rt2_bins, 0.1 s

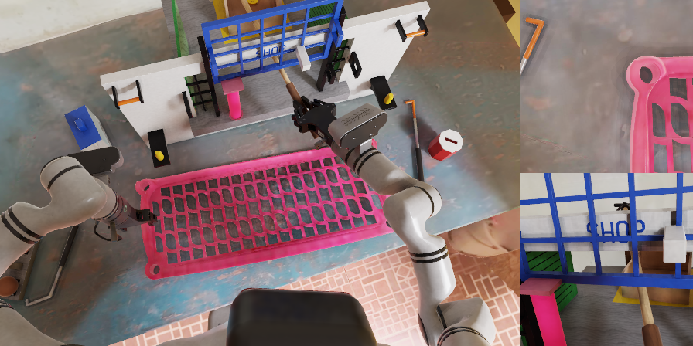R 504 -48 221, 74 54 -40, 55 -83 -9, 16. L 256 300 122, 0 0 -100, 23 -97 0, 55. Camera 117 27 992, 29 1 -96, 3 -100 0

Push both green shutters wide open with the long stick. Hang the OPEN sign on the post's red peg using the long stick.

0 132 130 128 127 128 128 255 128 128 128 128 128 128 33
